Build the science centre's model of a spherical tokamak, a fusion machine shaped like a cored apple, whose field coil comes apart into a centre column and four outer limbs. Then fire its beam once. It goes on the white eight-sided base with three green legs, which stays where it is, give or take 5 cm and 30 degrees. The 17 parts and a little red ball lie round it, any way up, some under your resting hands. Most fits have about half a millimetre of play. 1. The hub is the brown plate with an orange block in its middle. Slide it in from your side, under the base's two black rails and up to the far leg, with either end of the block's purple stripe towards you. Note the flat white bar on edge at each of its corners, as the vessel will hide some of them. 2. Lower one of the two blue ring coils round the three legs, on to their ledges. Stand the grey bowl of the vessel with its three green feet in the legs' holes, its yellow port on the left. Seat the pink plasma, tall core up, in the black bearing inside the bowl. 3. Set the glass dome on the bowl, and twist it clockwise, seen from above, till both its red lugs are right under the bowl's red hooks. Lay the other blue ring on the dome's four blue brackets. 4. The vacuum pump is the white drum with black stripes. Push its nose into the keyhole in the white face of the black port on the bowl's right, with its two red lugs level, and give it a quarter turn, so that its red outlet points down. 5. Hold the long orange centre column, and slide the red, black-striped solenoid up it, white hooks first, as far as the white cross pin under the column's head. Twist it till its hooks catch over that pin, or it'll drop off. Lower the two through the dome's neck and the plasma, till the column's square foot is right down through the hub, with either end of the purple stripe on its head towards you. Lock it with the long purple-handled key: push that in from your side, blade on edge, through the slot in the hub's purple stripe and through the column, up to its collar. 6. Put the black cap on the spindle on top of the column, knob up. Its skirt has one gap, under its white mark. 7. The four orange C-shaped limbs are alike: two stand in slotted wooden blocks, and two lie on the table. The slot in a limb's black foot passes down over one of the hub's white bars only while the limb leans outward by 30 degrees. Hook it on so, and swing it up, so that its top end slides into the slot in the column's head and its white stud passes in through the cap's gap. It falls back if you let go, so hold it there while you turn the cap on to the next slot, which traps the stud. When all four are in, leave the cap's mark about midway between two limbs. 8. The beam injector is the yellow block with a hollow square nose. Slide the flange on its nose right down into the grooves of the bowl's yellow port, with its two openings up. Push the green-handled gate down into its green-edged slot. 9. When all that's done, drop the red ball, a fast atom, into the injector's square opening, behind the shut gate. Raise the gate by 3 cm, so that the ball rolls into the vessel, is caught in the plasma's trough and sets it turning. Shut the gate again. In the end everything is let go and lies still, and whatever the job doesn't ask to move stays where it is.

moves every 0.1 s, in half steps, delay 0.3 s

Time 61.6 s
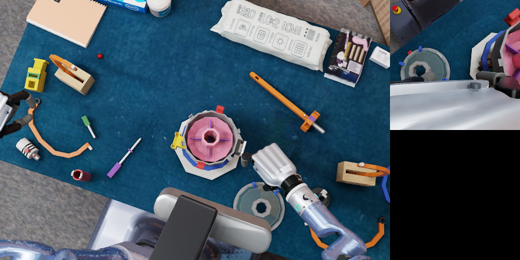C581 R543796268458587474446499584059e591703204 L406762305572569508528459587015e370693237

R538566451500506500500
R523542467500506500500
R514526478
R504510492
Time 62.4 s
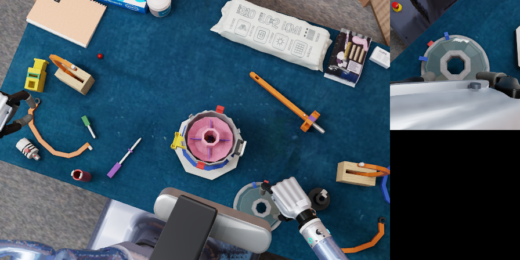C581 R555817252456587477453500588059e597719195 L406762305572569508528459587015e370693237

R492512496498500501507
R487522494498500501507
R489524493500500500505
R494518494
R495512498
R496510499
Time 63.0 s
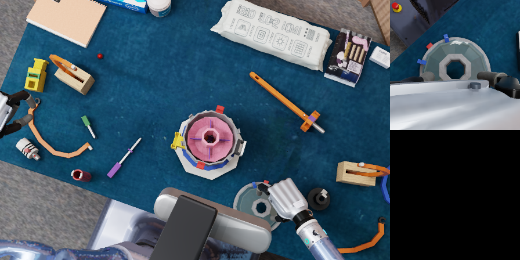C581 R553820251456587476453500588062e597722195 L406762305572569508528459587015e370693237

R496510499
R495512498
R495514498
R497512497
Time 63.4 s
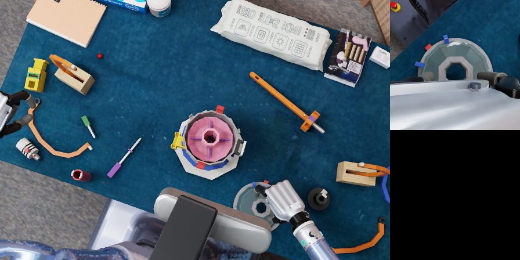C581 R552822250456587477453500588062e597725194 L406762305572569508528459587015e370693237

R500506500
hold
hold
hold
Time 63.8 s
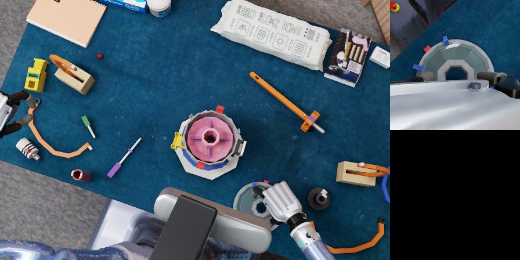C581 R551824249456587477453500588062e597727194 L406762305572569508528459587015e370693237

hold
R500500500500500500460
R500500500500500500460
R500500500500500500460
R500500500500500500460
R500500500500500500460
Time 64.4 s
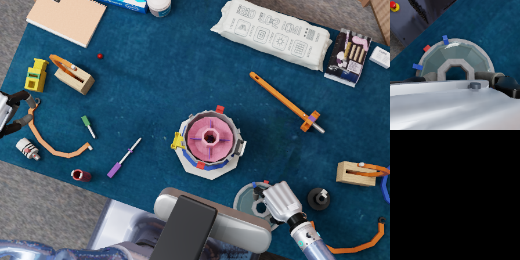C581 R551825249456587477453500588050e597727194 L406762305572569508528459587015e370693237

R500494500
R500486500
R497462503
R494440508
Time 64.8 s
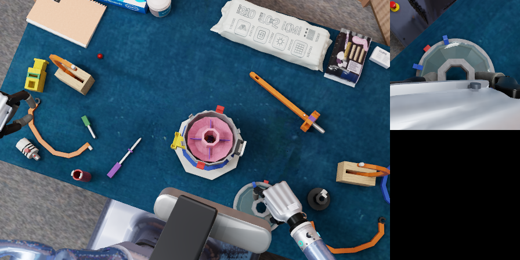C581 R551825249456587477453500588050e597726194 L406762305572569508528459587015e370693237

R484412522500496500490
R477394531500492500490
R471384539503490501490
R472388537502492499490
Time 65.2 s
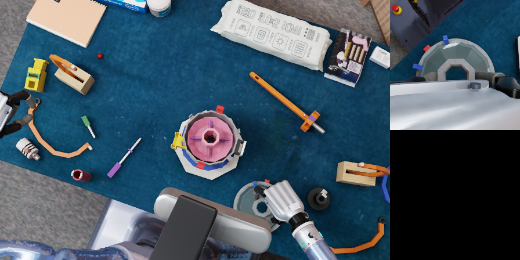C581 R550816250456586476453501588050e597718194 L406762305572569508528459587015e370693237

R469390538504490499490
R465392541502488499490
R449424562501484497490
R435454581503478497490
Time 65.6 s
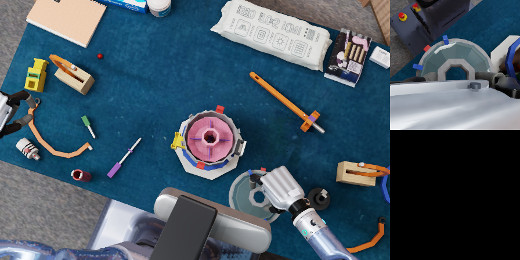C581 R545793257456586473448500586050e592698197 L406762305572569508528459587015e370693237

R427474590504478499490
R426484593504476499490
R423486590502476499490
R425486591503476497490
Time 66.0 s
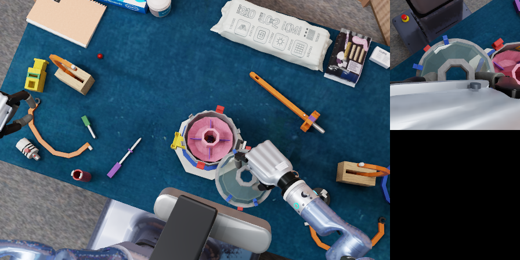C581 R534779271459586469439500580050e584689205 L406762305572569508528459587015e370693237

R435494575504478499490
R445502561504480499490
R470510529499490498490
R488512508
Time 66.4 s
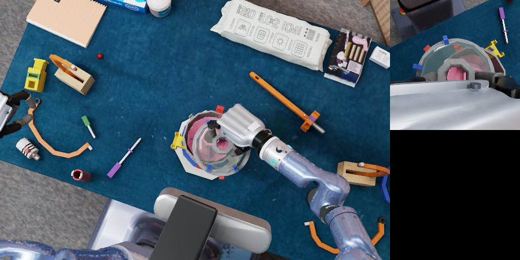C581 R519776291464586464428500570050e575693221 L406762305572569508528459587015e370693237

R499510498
hold
hold
hold
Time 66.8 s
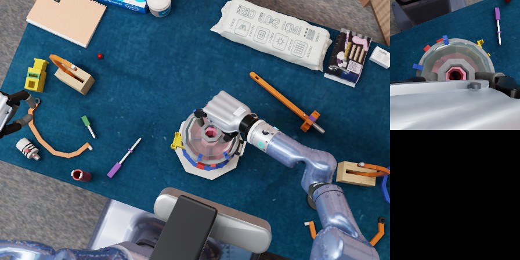C581 R514778296467586462424500565050e570697229 L406762305572569508528459587015e370693237

hold
R499508498
R499516498503500501490
R499516496
R497514499
R498514501
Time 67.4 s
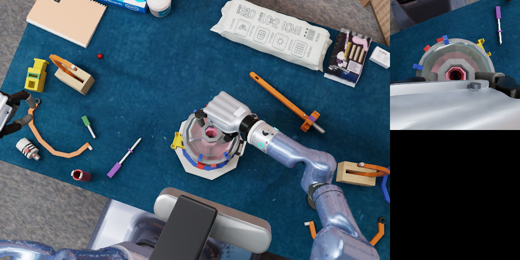C581 R514780296468587462424500565050e570698229 L406762305572569508528459587015e370693237

R500512500
R501510502
R501512502
R501508502
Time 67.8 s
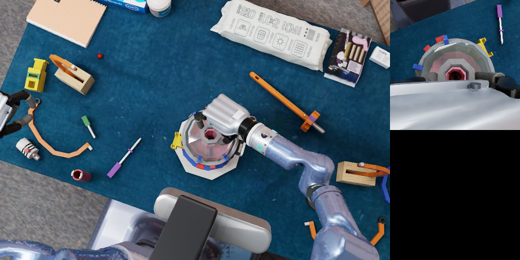C581 R514783296467587462424499565050e571700230 L406762305572569508528459587015e370693237

hold
hold
hold
R500500500500504500490
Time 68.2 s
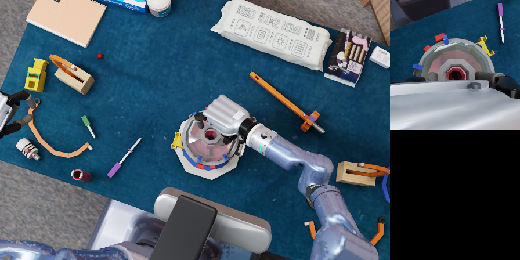C581 R514785296467587463424499565050e572701230 L406762305572569508528459587015e370693237

R500500500500508500490
R500500500500516500490
R500500500500522500490
R502500499498526501490
R501500497496528501490
R501500497497528503490
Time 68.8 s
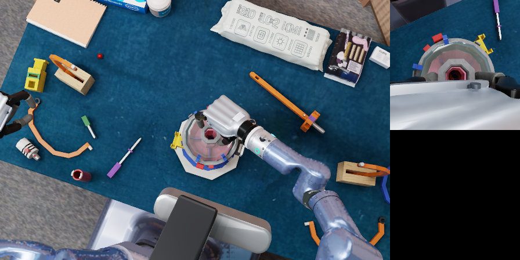C581 R514785296465587466429499570050e574701228 L406762305572569508528459587015e370693237

R501500496495530504490
R501500496492530507490
R501500496493530504490
R501502496497522503490
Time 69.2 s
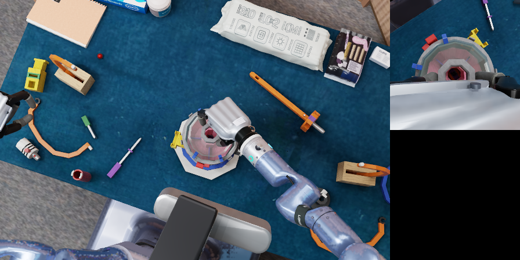C581 R514784296460588475444498582051e579702223 L406762305572569508528459587015e370693237

R499502496498512501490
R499502496
R498502494
R501500496
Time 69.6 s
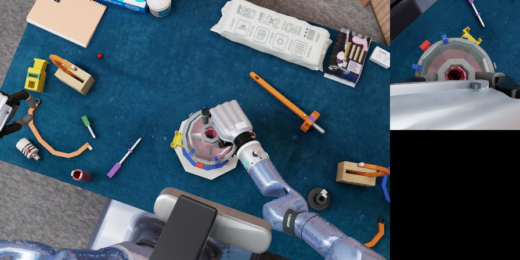C581 R514784296455587480456498590050e575697225 L406762305572569508528459587015e370693237

R501500496
R499502496
R499502496
R499502496
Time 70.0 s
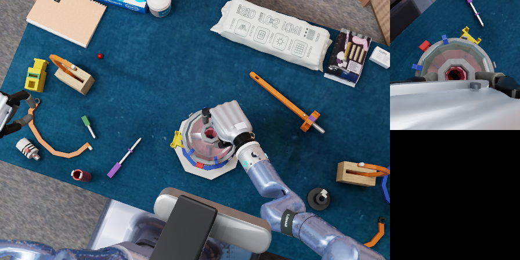C581 R514784296455587480457498590050e574697226 L406762305572569508528459587015e370693237

R499502496
hold
hold
hold
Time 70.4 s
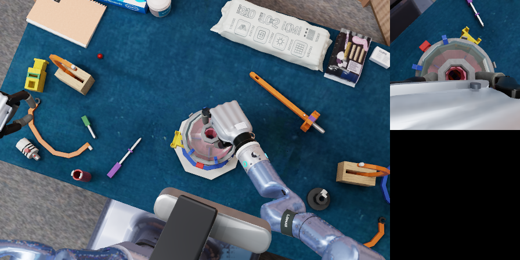C581 R514784296455587480457499591050e573696226 L406762305572569508528459587015e370693237

hold
R500500500500500500520
R500500500500500500520
R500500500500500500515
R501496504503502501506
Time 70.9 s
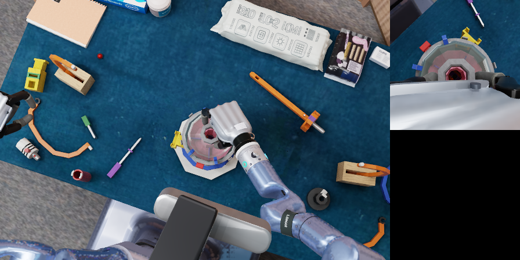C581 R514784296455587480457499590050e573696226 L406762305572569508528459587015e370693237

R501496504
hold
hold
R503494503
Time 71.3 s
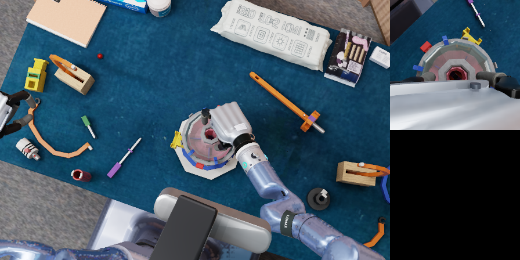C581 R514785296455587480458499591059e573696226 L406762305572569508528459587015e370693237

R508488504
R518470509
R527456512
R558478491502512499500
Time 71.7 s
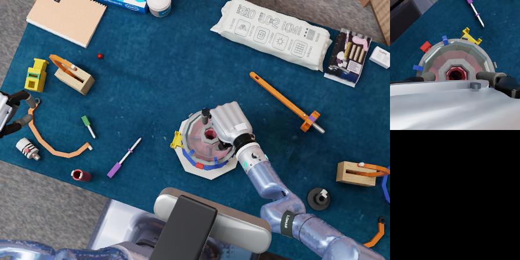C581 R514784296454587480458499591059e574696225 L406762305572569508528459587015e370693237

R587508464501522497500
R598526448500528500500
R600524451503530501500
R601528449503530501500
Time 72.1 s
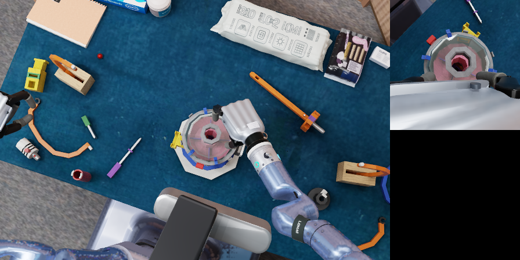C581 R523779295454587483463498593059e577692219 L406762305572569508528459587015e370693237

R599526449502530499500
R598528448502530499500
R598528448504528501500
R600528447504528499500
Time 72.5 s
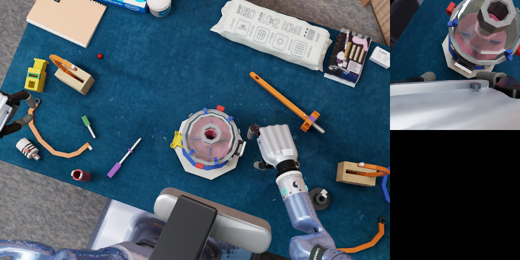C581 R544785284451587494483497598059e585694210 L406762305572569508528459587015e370693237

R598526448502528499500
R596526448502530499500
R601528449504530499500
R601530449502528499500
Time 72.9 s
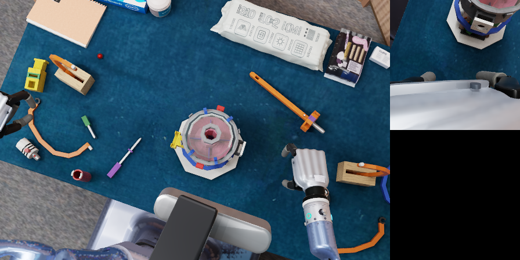C581 R564791273451587505503496600059e591698200 L406762305572569508528459587015e370693237

R600530447502528499500
R598528448504528499500
R598530448502528499500
R600534453502528499500
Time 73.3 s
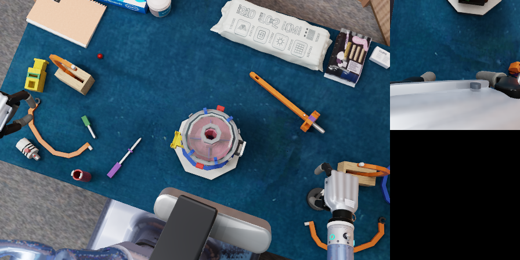C581 R585796262454587517524494597059e595703191 L406762305572569508528459587015e370693237

R600536460502528499500
R601544468502528499500
R602548476501528497500
R599554485502526499500
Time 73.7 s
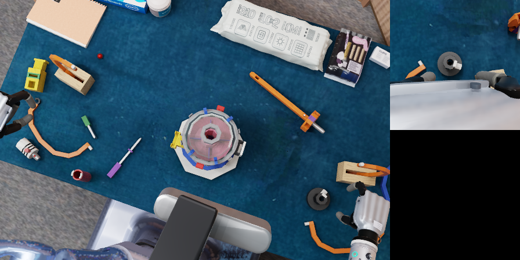C581 R605803252458587527543492590059e597709185 L406762305572569508528459587015e370693237

R597558494502526499500
R595562499502524499500
R592562505503524501500
R585556503500522500500
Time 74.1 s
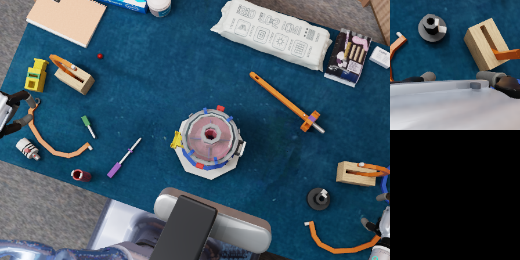C581 R627813248465586536560491579059e598720184 L406762305572569508528459587015e370693237

R573550503500518500500
R548534505502512499500
R527522506500508500500
R512510504
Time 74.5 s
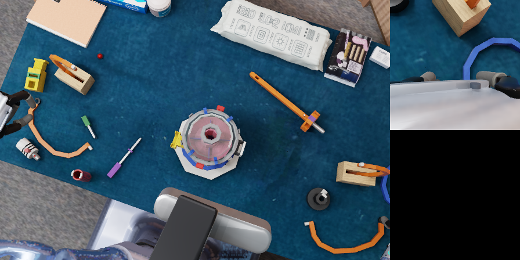C581 R646825248472586542572490568059e597734187 L406762305572569508528459587015e370693237

R503500503
hold
hold
hold
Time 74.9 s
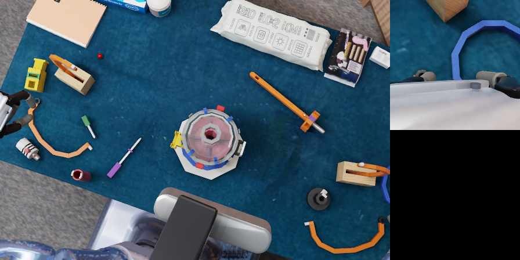C581 R651829249474586544576490565059e595740188 L406762305572569508528459587015e370693237

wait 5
R501500502502500499462
R501500502502500499462
R500502500500500500486
hold
hold
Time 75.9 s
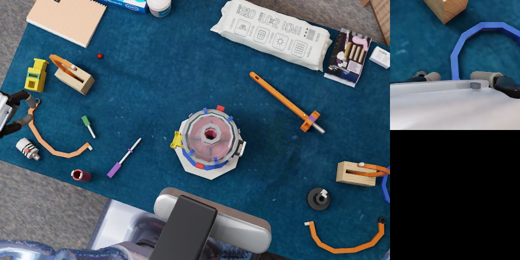C581 R651829249474586545576490564034e595740188 L406762305572569508528459587016e370693237

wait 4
R498512505
R495522510
R492522513
R494516515
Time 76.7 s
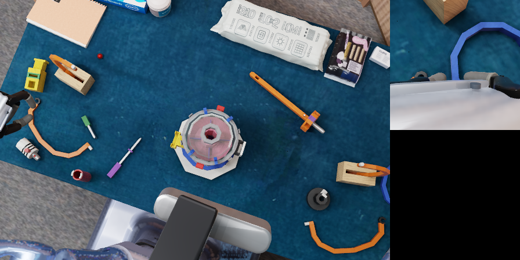C581 R651830249474586545576489564024e595741188 L406762305572569508528459587016e370693237

R496512512
R494508508
R497506510
R497508510
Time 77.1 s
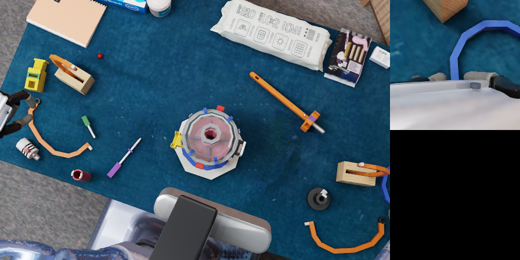C581 R650834251474586544576490564024e594745190 L406762305572569508528459587016e370693237

R495512510
R497510510
R498502507
R498498505
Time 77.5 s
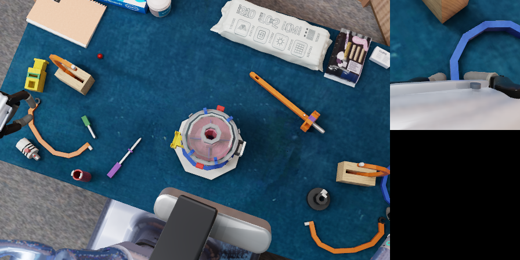C581 R650836252474586544576490564024e593747190 L406762305572569508528459587016e370693237

R498498505
R499498504
R499498504
hold
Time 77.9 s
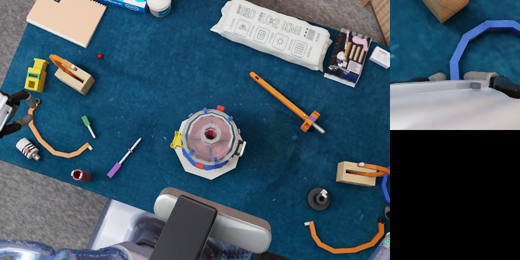C581 R649837253474586544576490564024e592748191 L406762305572569508528459587016e370693237

hold
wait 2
R500500500500500500475
R500500500500500500475
R500500500500500500494
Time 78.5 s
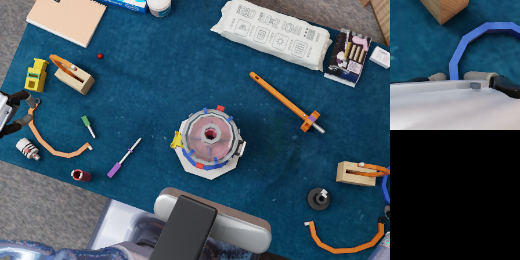C581 R649837253474586545576490564024e592748191 L406762305572569508528459587016e370693237

R500500500500500500494
R500500500500500500494
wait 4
R500470506502498499494
R502438512
R509410539509492495494
R508406561513486494494
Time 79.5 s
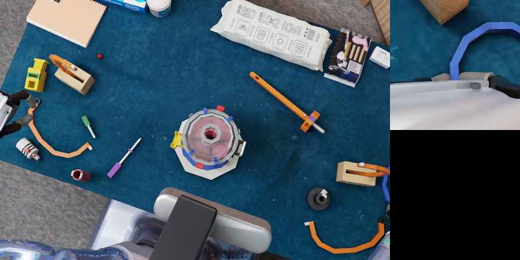C581 R649836253473586544576490565010e592747191 L406762305572569508528459587016e370693237

R499408570513480494494
R492408570513480494494
R479414568510478492494
R469416570510476492494
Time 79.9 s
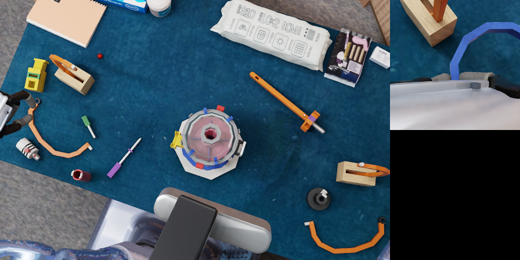C581 R650819262473584548570484569010e596735192 L406762305572569508528459587016e370693237

R456420570508472491494
R450422570506470492494
R438428567506470492494
R434434560505470490494
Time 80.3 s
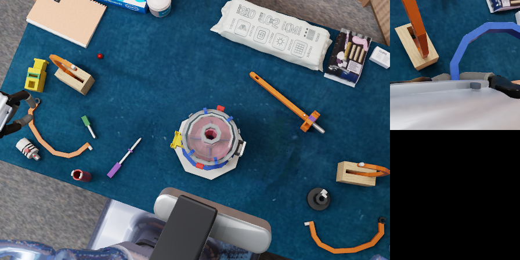C581 R645801276469582549557475578010e597726195 L406762305572569508528459587016e370693237

R423440558503468490494
R417442556502466489494
R409448548502464489494
R407452542502466489494
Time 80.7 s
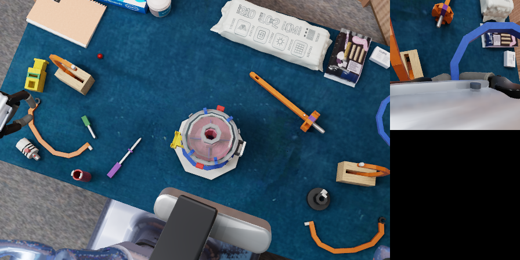C581 R633786290464582545537469588010e596717198 L406762305572569508528459587016e370693237

R400458536501464491494
R396460531501464491494
R394468523501464489494
R390472518501462489494
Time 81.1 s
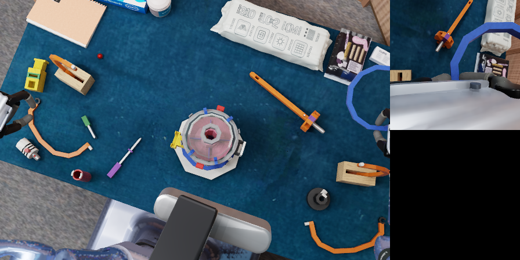C581 R614775300460584536512465593010e594710202 L406762305572569508528459587016e370693237

R387478509499462490494
R386480505497462492494
R387486496497460492494
R387492490497460492494
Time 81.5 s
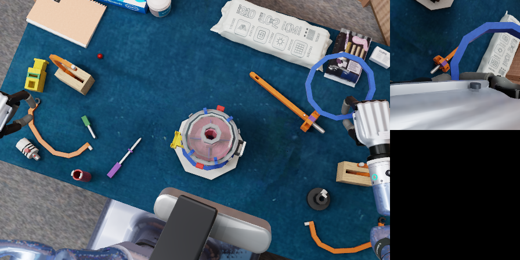C581 R591769305458587525484465592010e591704206 L406762305572569508528459587016e370693237

R387500479494460494494
R387504473492460494494
R391512465490460495494
R394518460486460496494
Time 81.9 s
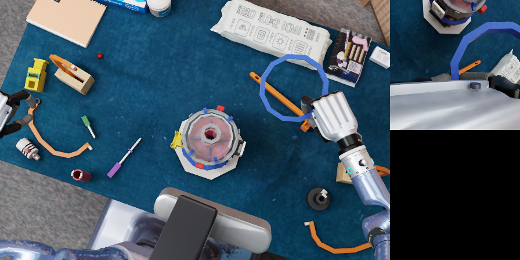C581 R568766304457590511457469585010e588700210 L406762305572569508528459587016e370693237

R397530453481462500494
R404536448477464501494
R422550451473470501494
R434560455471474501494
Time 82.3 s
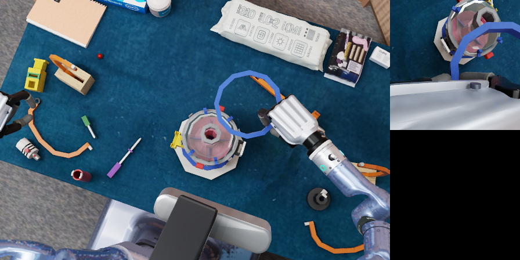C581 R545769296459591491434478572010e583698216 L406762305572569508528459587016e370693237

R463562472483486499494
R486556490496494499494
R501538497
R501524497
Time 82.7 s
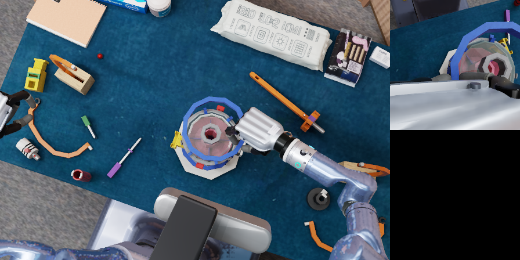C581 R530779287462586466421489560010e578701224 L406762305572569508528459587016e370693237

R502510499
R500504500
hold
hold
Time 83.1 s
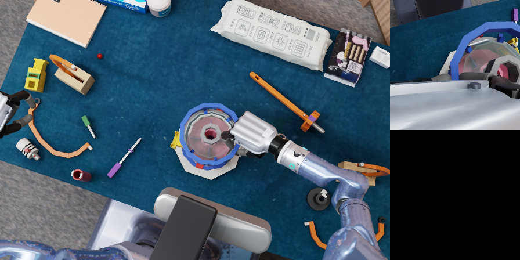C581 R529786286463586465420490559010e578706226 L406762305572569508528459587016e370693237

hold
R499506498
R499512496
R499512496
R499512498
R500514500
